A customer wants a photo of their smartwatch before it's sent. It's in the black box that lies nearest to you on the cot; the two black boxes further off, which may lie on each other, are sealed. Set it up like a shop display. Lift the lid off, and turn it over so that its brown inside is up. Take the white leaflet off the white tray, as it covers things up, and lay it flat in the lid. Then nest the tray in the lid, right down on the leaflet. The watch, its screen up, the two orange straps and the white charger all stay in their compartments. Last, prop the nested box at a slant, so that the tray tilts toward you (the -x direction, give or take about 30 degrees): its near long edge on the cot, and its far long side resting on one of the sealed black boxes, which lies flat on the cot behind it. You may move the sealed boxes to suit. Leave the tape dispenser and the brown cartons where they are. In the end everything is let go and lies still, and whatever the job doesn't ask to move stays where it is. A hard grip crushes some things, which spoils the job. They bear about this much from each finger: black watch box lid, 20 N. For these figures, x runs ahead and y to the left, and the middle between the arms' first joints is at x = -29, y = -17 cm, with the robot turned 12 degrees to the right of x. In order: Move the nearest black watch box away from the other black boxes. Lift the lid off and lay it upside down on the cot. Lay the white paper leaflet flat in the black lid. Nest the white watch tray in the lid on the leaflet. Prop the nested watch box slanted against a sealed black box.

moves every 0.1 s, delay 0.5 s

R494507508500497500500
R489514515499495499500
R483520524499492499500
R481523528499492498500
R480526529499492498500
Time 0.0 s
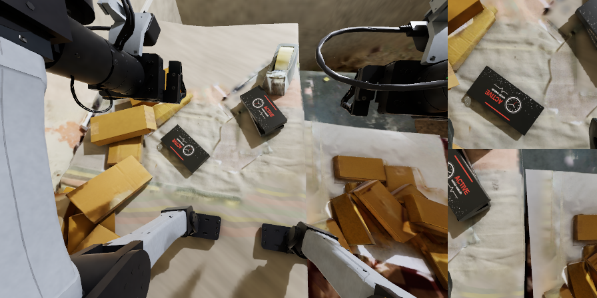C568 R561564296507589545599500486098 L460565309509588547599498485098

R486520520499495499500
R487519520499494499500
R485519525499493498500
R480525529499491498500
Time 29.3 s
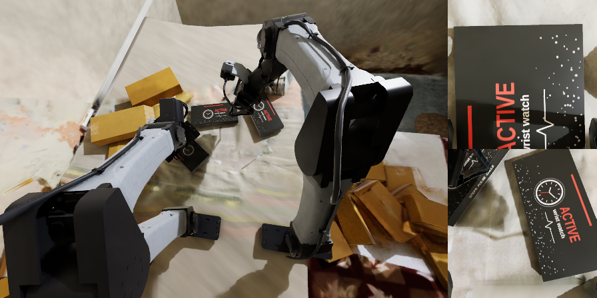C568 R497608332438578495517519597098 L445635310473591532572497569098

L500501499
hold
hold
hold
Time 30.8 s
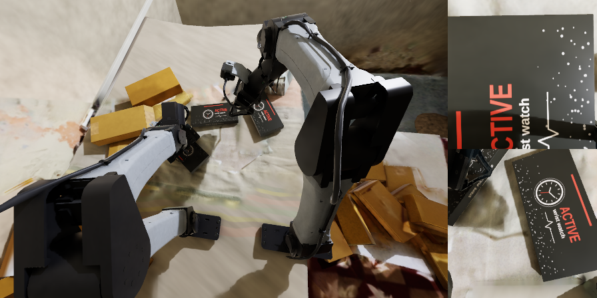C568 R497608332438578495517519597098 L445639310474591532572497569091

R509495495491510510500 L500496500502500500500
R511489495490513512500 L500492501504500500500
R510483496491514514500 L500487500506500500500
R508481495491514515500 L500484501507500500500
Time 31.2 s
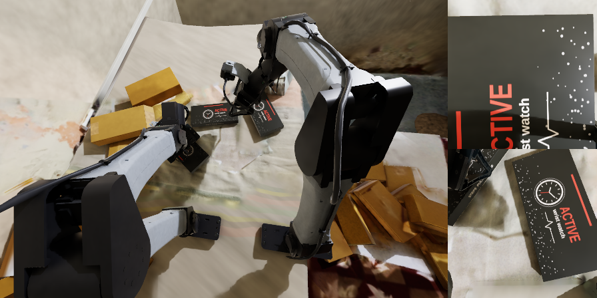C568 R497608332438578495517520597098 L445639310474591532572497569091

R507481496492514515500 L500482501508500501500
R507483497491514515500 L500482500508500500500
R507483496491514515500 L500481499509500500500
R508483497491514516500 L499479499510500501500
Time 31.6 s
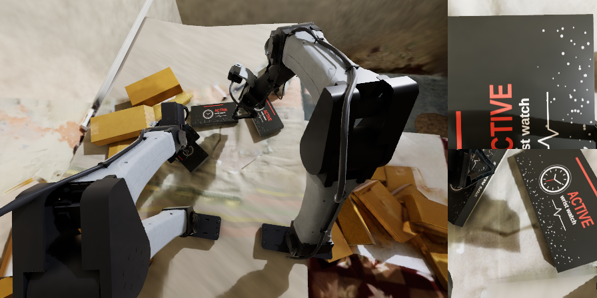C568 R501610329433574492525533591098 L445638310474591533572496569091

R508482497491514516500 L506473501507502497500
R508482497491514515500 L512467502504504493500
R508482497491514515500 L523468510505507486500
R508482497491514515500 L531466520510509481500
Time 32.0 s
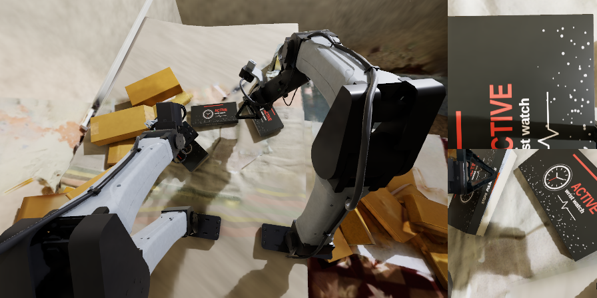C568 R504608326424564494533547581098 L445632311474587541572490568091

R509483497491514515500 L536473519509510477500
R510483497491514515500 L539477516507511475500
R510483497491515515500 L541477516507511474500
R510483496490515515500 L542477516507512474500
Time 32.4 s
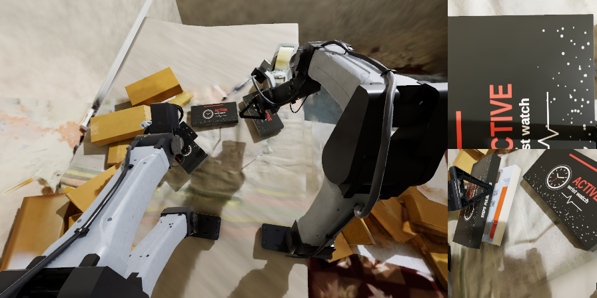C568 R508607324416554498538562569098 L447626308477587544573485567091

R510483495489514516500 L543477515506512473500
R510483496489514516500 L543477516506511473500
R511484496489514516500 L543477516506511473500
R511483495488514516500 L543476516506511473500
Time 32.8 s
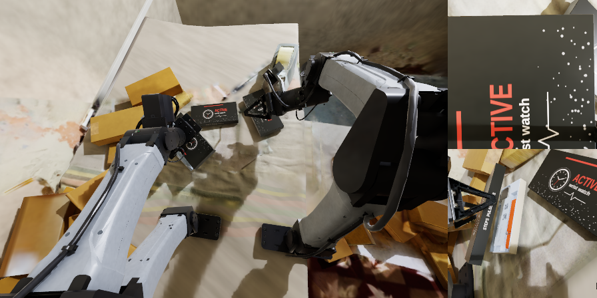C568 R511605322410543506539574555098 L456620312499587550574467558091

R511483495487514516500 L544475515505512473500
R511484494486513516500 L545474514505513472500
R511484493484513516500 L545474513505513472500
R511486493483513517500 L546474511504513472500
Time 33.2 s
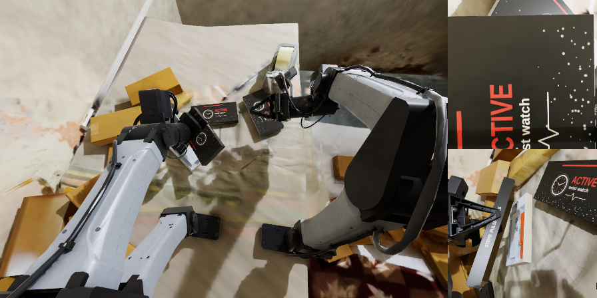C568 R515604320407533516537584540098 L468617314525582552570448548091

R511486492482513517500 L546475508503514472500
R511487490479513519500 L546478505502514472500
R511489489477512519500 L545480503500514472500
R511491488475512520500 L544485498497515473500
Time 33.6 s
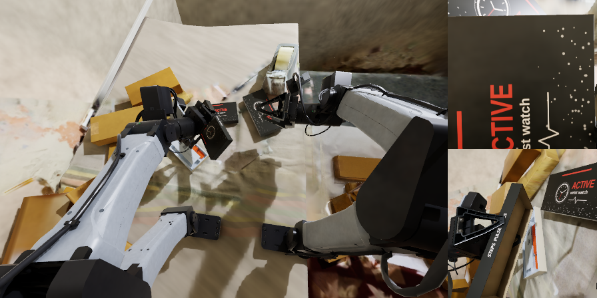C568 R519602319407524528531591527098 L478613318549570552559430539091

R511493490475512520500 L543490495495515473500
R511494491475512520500 L542491495494515474500
R508497493477508516500 L530496491491512480500
R505498496479507514500 L526498490489511483500
